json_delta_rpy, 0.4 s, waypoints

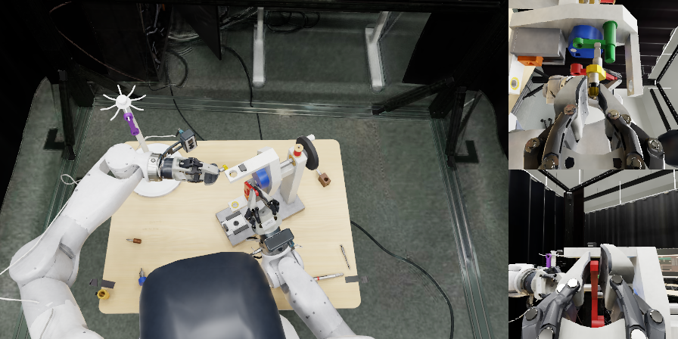R 396 -71 378, 59 30 75, 47 -88 -1, 8. L 474 29 322, -8 -100 0, 5 0 100, 11. Camera 17 -44 1255, 44 -3 -90, -1 -100 2

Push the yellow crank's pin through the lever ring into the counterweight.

{"right": {"position": {"x": 0.0, "y": 0.0, "z": -0.1}, "grip": 0.00}, "left": {"position": {"x": 5.2, "y": -8.9, "z": -2.5}, "rotation": {"roll": -0.2, "pitch": 0.3, "yaw": 0.5}, "grip": 0.00}}
